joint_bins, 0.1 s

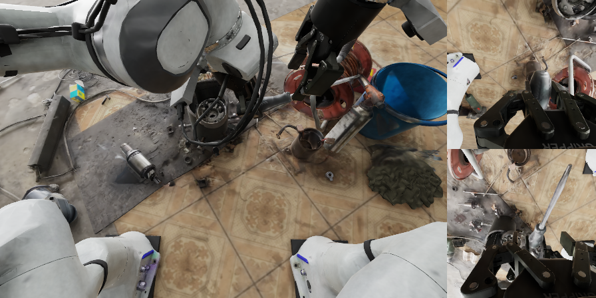R joints 32 -36 -11 -136 4 103 -68, 341 -132 388, -3 17 -99, -100 1 3, 72. L joints -57 -24 16 -142 -17 135 57, 332 -67 315, -1 -41 -91, 100 1 -1, 35. Camera 67 -5 705, 38 2 -92, 2 -100 -1

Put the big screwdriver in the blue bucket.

128 129 128 123 128 134 128 208 128 128 128 128 128 128 128 1
